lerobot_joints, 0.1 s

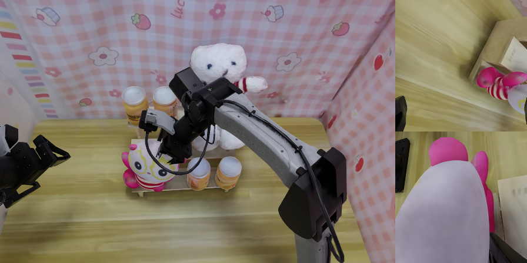R joints 37 119 112 -68 -43 -41, 289 66 192, -26 66 -70, 95 3 -32, 47. L joints 15 64 72 -76 23 -25, 233 295 235, 42 -29 -86, 48 -73 48, 97. Camera 1 -1 758, 54 -5 -84, -3 -100 4
{"right_j1.pos": 37.3, "right_j2.pos": 119.1, "right_j3.pos": 112.4, "right_j4.pos": -67.6, "right_j5.pos": -43.1, "right_j6.pos": -40.8, "right_grip.pos": 48, "left_j1.pos": 15.0, "left_j2.pos": 64.3, "left_j3.pos": 71.7, "left_j4.pos": -76.2, "left_j5.pos": 22.6, "left_j6.pos": -25.5, "left_grip.pos": 98}

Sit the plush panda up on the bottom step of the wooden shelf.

{"right_j1.pos": 37.3, "right_j2.pos": 119.6, "right_j3.pos": 112.7, "right_j4.pos": -67.2, "right_j5.pos": -42.1, "right_j6.pos": -41.2, "right_grip.pos": 4, "left_j1.pos": 15.0, "left_j2.pos": 64.3, "left_j3.pos": 71.7, "left_j4.pos": -76.2, "left_j5.pos": 22.6, "left_j6.pos": -25.5, "left_grip.pos": 100}
